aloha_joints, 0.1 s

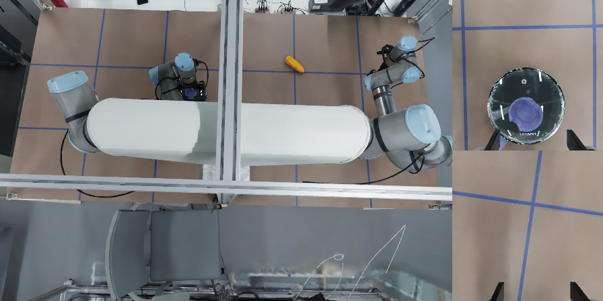R joints 84 -91 93 -93 131 -4, 471 -810 168, -9 -8 -99, 14 -99 6, 87. L joints -34 -119 -118 -74 -113 -64, 378 191 186, -1 0 -100, -2 -100 0, 87. Camera -248 11 1616, 21 -1 -98, 2 -100 1
[-0.592, -2.074, -2.064, -1.289, -1.972, -1.117, 1.00, 1.464, -1.595, 1.624, -1.617, 2.279, -0.068, 0.99]

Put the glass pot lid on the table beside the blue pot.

[-0.598, -2.030, -2.011, -1.394, -1.976, -1.124, 1.00, 1.464, -1.595, 1.624, -1.617, 2.279, -0.068, 0.99]
